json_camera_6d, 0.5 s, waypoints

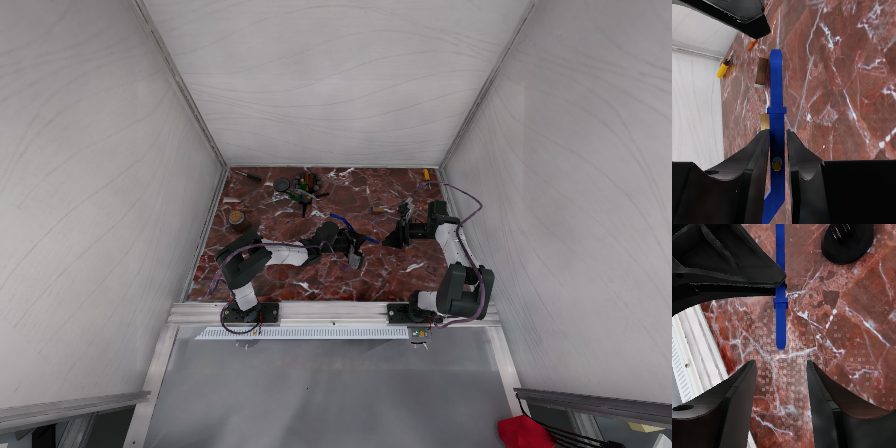R 189 58 905, -88 0 48, 45 -33 83, 36. L 106 58 932, 94 0 34, -16 88 44, 10. Camera 964, 1 -51 -86
{"right": {"position": [0.189, 0.058, 0.905], "rotation": [-0.162, -0.944, -0.289, 0.454, -0.331, 0.827], "gripper": 0.036}, "left": {"position": [0.106, 0.058, 0.932], "rotation": [0.300, 0.467, -0.832, -0.159, 0.885, 0.439], "gripper": 0.010}}

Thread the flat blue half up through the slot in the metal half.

{"right": {"position": [0.176, 0.060, 0.914], "rotation": [-0.162, -0.940, -0.300, 0.454, -0.341, 0.823], "gripper": 0.044}, "left": {"position": [0.106, 0.058, 0.932], "rotation": [0.299, 0.467, -0.832, -0.158, 0.884, 0.440], "gripper": 0.000}}
